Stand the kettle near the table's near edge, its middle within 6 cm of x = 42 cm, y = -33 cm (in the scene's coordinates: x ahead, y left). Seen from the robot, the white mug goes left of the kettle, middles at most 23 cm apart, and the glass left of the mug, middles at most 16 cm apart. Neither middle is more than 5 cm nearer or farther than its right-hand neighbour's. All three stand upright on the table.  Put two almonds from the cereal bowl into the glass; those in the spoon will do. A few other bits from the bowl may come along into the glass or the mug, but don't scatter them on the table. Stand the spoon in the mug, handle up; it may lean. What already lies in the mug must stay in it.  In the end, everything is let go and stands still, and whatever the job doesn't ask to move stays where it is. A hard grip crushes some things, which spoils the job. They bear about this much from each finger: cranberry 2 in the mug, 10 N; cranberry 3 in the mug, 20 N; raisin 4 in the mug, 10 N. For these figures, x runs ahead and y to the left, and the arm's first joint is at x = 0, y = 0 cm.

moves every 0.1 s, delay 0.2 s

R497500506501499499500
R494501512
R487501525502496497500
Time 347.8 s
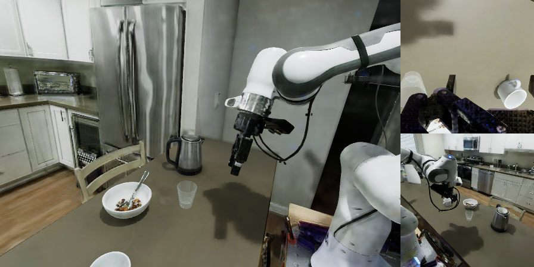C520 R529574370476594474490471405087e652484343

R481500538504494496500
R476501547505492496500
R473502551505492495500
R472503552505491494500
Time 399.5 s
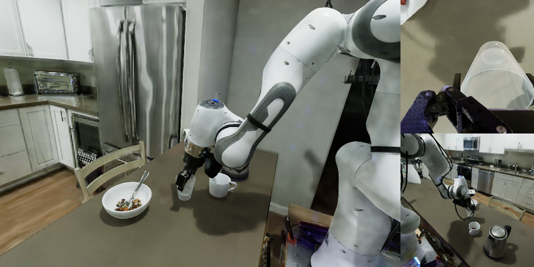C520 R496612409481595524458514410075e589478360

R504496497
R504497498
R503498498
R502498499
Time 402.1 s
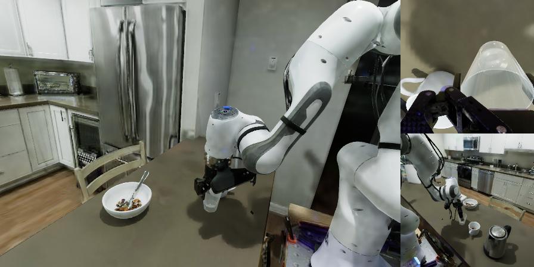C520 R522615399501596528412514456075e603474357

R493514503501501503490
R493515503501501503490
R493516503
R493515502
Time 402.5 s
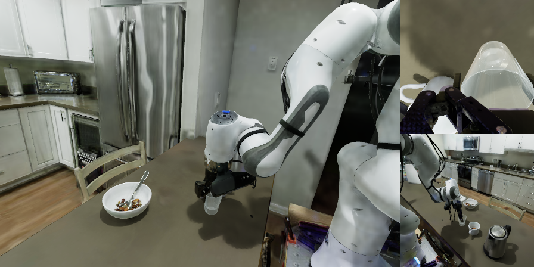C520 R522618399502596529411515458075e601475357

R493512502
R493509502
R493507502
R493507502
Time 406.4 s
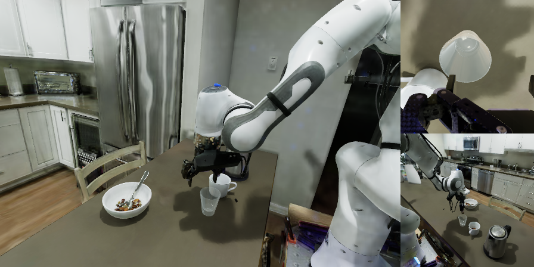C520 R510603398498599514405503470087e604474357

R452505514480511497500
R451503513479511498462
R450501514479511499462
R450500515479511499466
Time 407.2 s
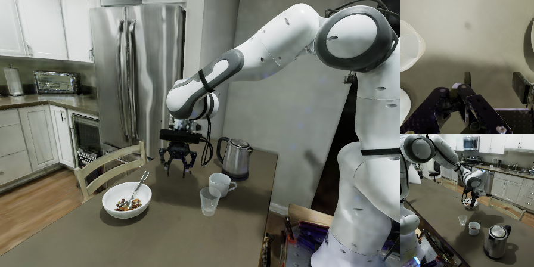C520 R485604409495597477400495500052e575485365

R447498512478510501500
R459498507483507501500
R462497505485507501500
R464495502485507500500
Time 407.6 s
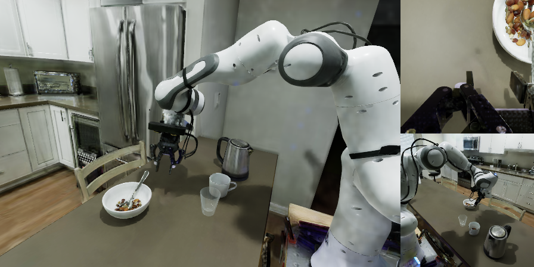C520 R472604415490591460401495514049e564494372

R465492500485507500500
R472492499488505500500
R475493499489504500500
R478493497490503500500
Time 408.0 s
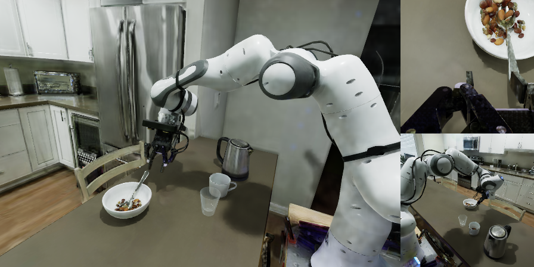C520 R464605418485586451403496522049e558502378

R480492496491503501500
R482492496492503501500
R483491495492503500500
R484491494492502500500
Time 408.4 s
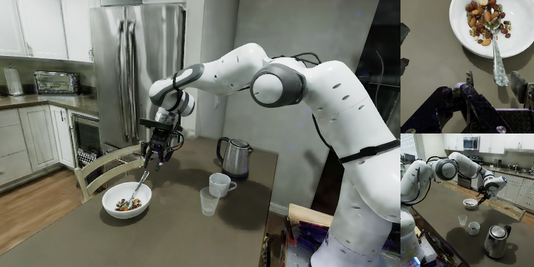C520 R459606420483582446404497526049e555508382

R486491493492502500500
R487492493493501500500
R489492493493501500500
R491491492494500500500
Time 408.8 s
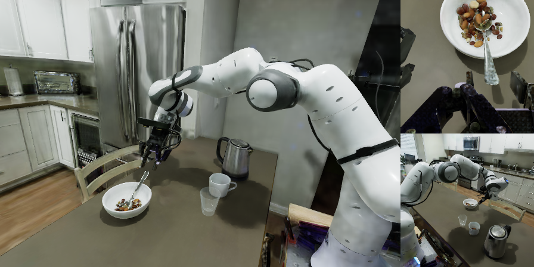C520 R456605421480580443405498530049e554511385

R492491491495500500500
R493491490496500500500
R494490489496499500500
R495490489496499500500
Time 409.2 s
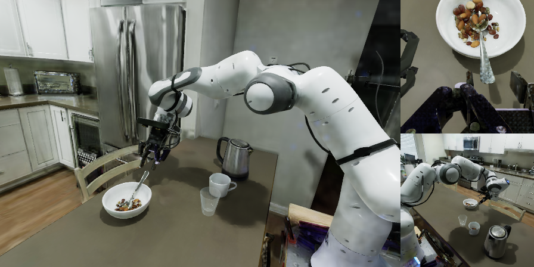C520 R455606422480579443405498531049e553513386

R495491489496499500500
R496491489496499500500
R496492489496499500500
R496492489496499500500
R496492489496499500500
R496491489496499500500
R496491489496499500500
R496493492496500500500
R497494493497500500500
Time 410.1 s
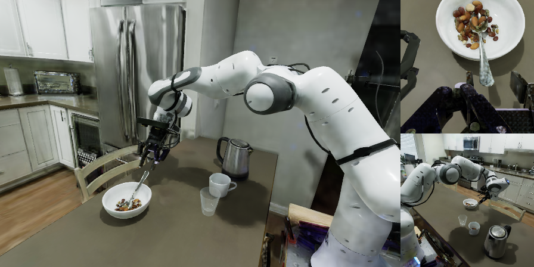C520 R455605421480579442405498530049e553513386

R497495494
R497494494
R497494494
R497494494
R497494494
R497495494
R498496495
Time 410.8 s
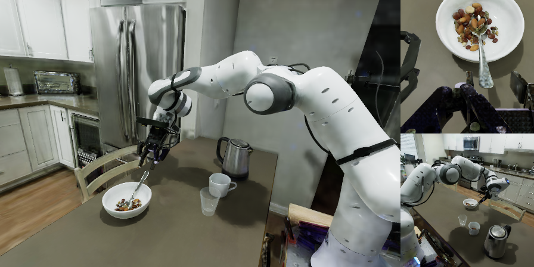C520 R455604420480578441405498530049e553513386

R498497495
R498497495
R498497496
R498496496
R499497497
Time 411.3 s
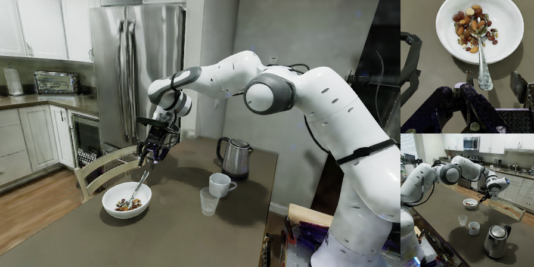C520 R454604420480578441405499530049e553513386

R499498497
R499498497
R499498497
R499498497
R499498498
hold
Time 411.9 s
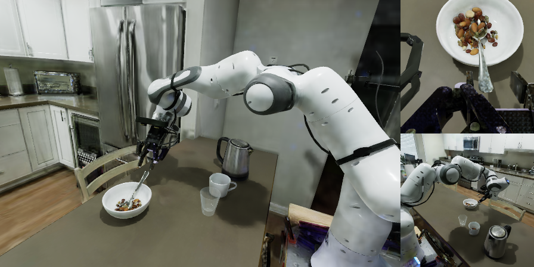C520 R454604419480577440405499530049e553513386

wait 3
R500506498
R500512497
R500518495
R499522494
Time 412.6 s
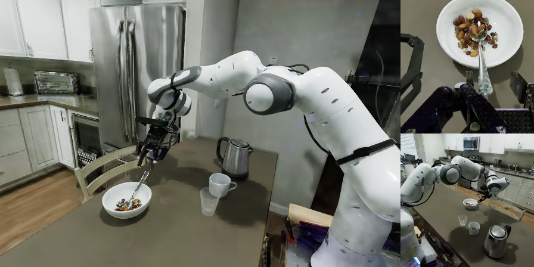C520 R454604419480577439405499530049e553514386

R499522495
R499520496
R499517497502499502500
R499513498503499502500
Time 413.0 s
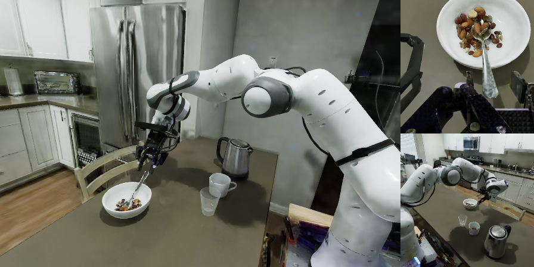C520 R454609417482576438405502530049e552515386

R499512499503499502486
R499512500503499502486
R499513500503499502489
R499514501503499503500
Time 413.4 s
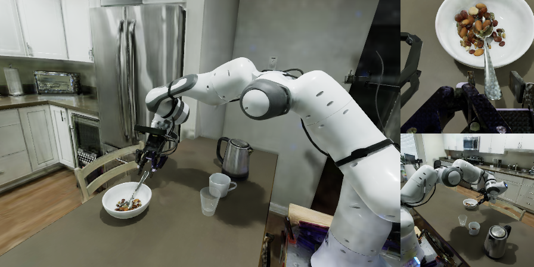C520 R454612416482576437405502530036e551517387

R498511501503499503500
R498508501503500503500
R499506501503500502500
R499504501503500502500
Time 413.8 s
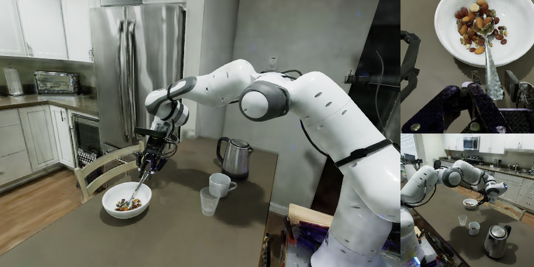C520 R454614416482576437404502530035e551518387

R499504501503499502500
R499504501503499502500
R499504501503499502500
R499504501503499502500
R499504502503499502500
R500504501503500502500
R501504501
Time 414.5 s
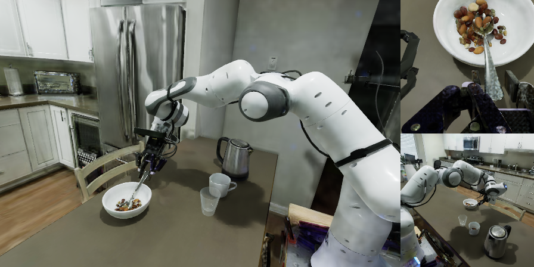C520 R454614416482576438404501529035e550518387

R503503500
R503502500
R503501500
R503501500
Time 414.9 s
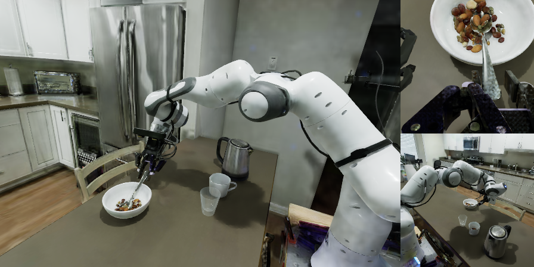C520 R453615416481577439404500529035e550518386

R503501500
R503501499
R503500499
R503498499
R502497499
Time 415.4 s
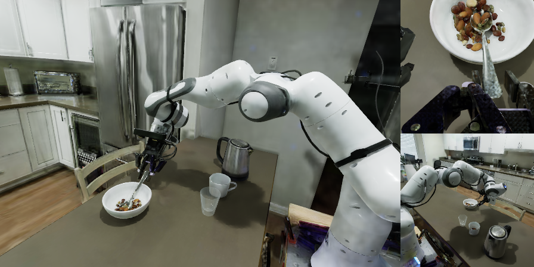C520 R453616416481577439404500529035e550518386

R502496499500500500464
R502496499500500500464
R502496499500500500468
R502496499500500500478
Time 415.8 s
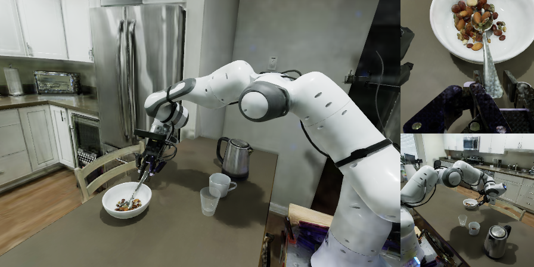C520 R453616416481577439404500529027e550518386

R502496499500500500481
R502496499500500500481
R502497499500500500481
R502497499
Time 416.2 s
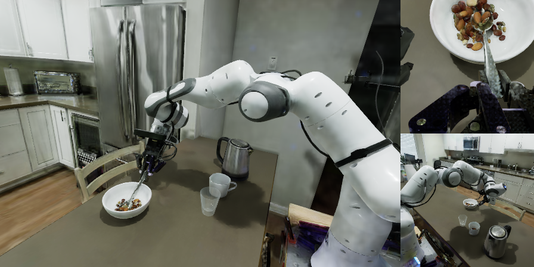C520 R453616416481577439404499529019e550518386

R502498499
hold
hold
R501499502
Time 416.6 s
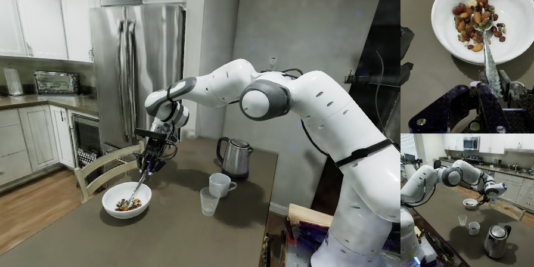C520 R454615416481577439404499529019e551517386

R500498504499500500490
R501493507497500501490
R501487510495500501490
R501478511492499502490
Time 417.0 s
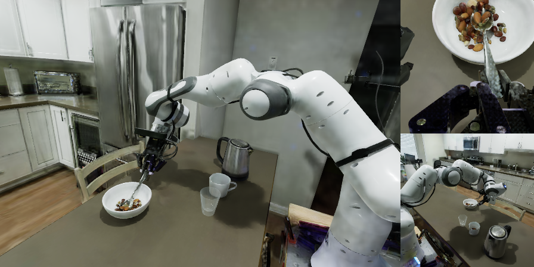C520 R454615417481577439405499530019e551517386

R501471512491499503490
R500468512490499503490
R499469510490499503490
R498475507491499502490
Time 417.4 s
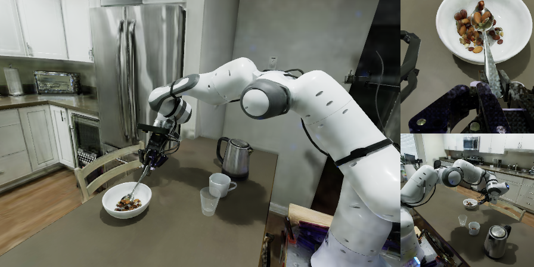C520 R455609419479574436405499530019e552516388

R497480505492499502490
R496488503494499501490
R496494502495499500490
R496498502496499499490
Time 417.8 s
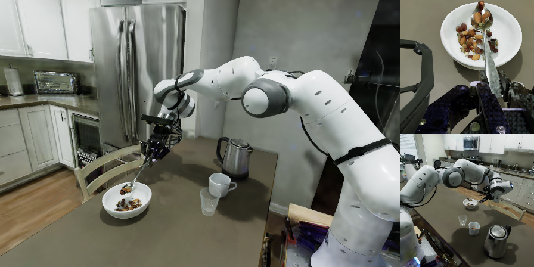C520 R456601421477569431405498530019e554517391

R496500502497499499490
R496501503497500499490
R496501503497500499490
R496501503497500499490
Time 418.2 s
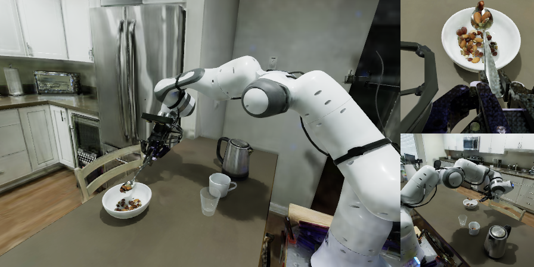C520 R456600421477568430404498529019e554517392

R496501503497500499490
R496501503497500499490
R496501503497500499490
R496501504
R495499504
R495496503
R496494501
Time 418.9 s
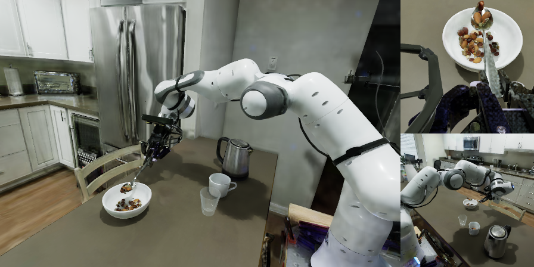C520 R456602421478566428404500529019e554519393

R497495500
R499496499
R500497499
R500498499
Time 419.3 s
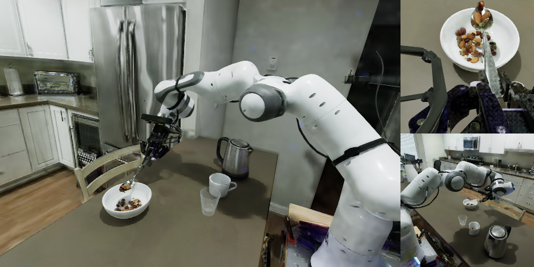C520 R455601422478566428404500529019e554520394

hold
hold
R500498499
R500498499
R500498499
R500498499
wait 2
R504499500
R507499500
R516499502501499500490
R525498504501498500490
R539498507501497500490
R551497508501496500490
R556497508501495500490
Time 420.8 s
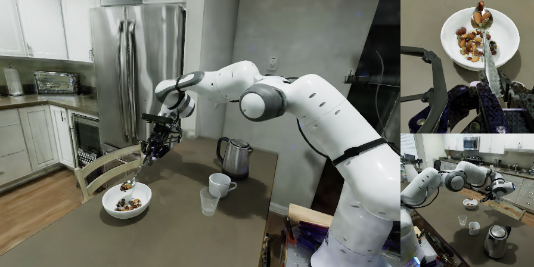C520 R456601423478566428404500529019e554520394

R560496507501494500490
R561496505502494500490
R560496504502494500490
R560496503502494500490
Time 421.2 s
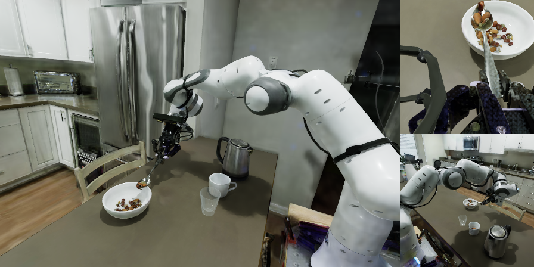C520 R470601427480566427403500526019e559514395

R561496503502494500490
R560497503502494501490
R561497503502494501490
R561496502501494501490
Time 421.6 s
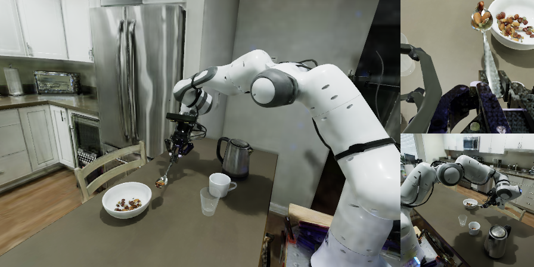C520 R485600431484566427403501522019e563509395

R560496502501494501490
R559496502501494501490
R558496502502495501490
R554496501502495501490
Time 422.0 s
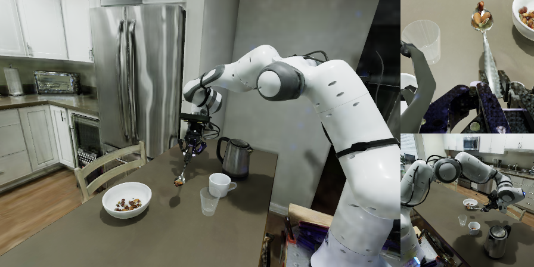C520 R499600434486566426402500519019e567504394

R545496498501495501490
R539496497501495501490
R534497497501495500490
R531497497502496500490
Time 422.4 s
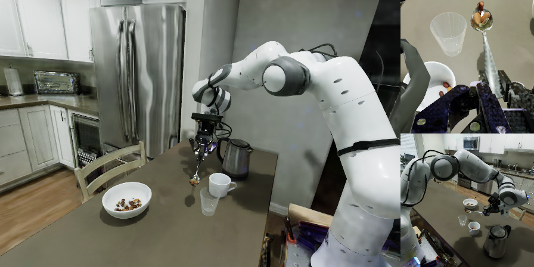C520 R511599436488567426401500516019e571501394

R528497497501496501490
R524497496501496501490
R522497497501496501490
R522497497501497501490
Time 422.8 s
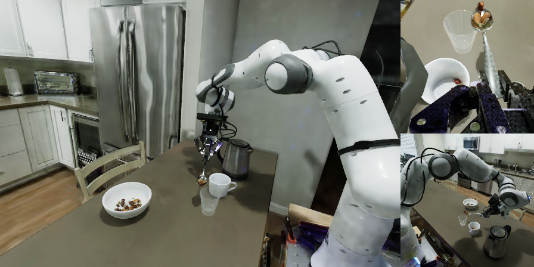C520 R515599437489567426401501515019e572500394

R522497497501497501490
R522497497501497501490
R520497496501497501490
R518497496502497501490
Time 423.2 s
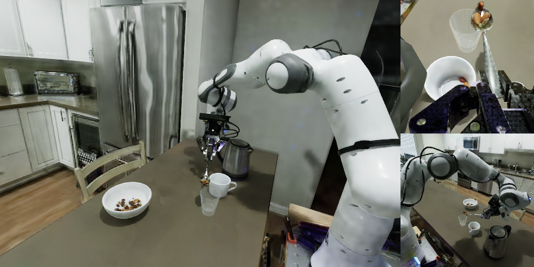C520 R519599438490567426401500514019e573500394

R516497495502497501490
R514497495502497500490
R513498496502497500490
R512498496501497500490
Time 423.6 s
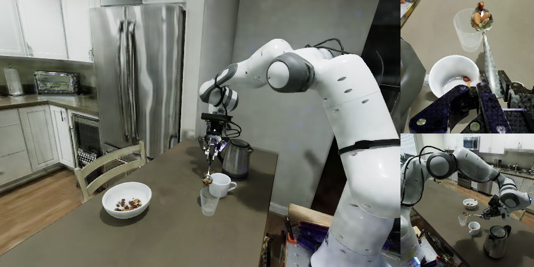C520 R520599438490567426401500514019e573499394

R512499496501497501490
R512499496501497501490
R512499496501497501490
R512499496501497500490
R512499496
R510498496
R508498496
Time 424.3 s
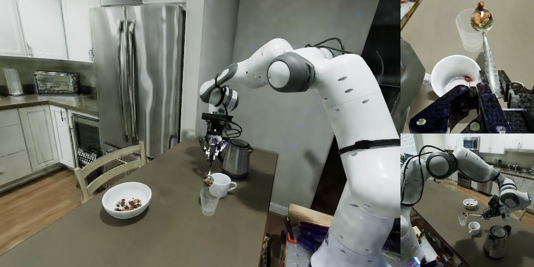C520 R521599438491567426401500513019e574499394

R508497497
R506498497
R505498498
R505499498
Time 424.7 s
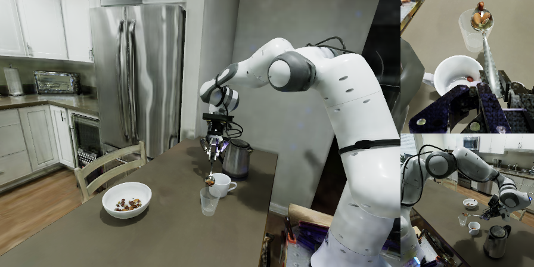C520 R522599437491567426401500512019e574498394

R505499498
R505500498
R505500498
R504499498
R504499499
R504499499
R504499499
R504499499
R504499499
R504500499
R502500498
hold
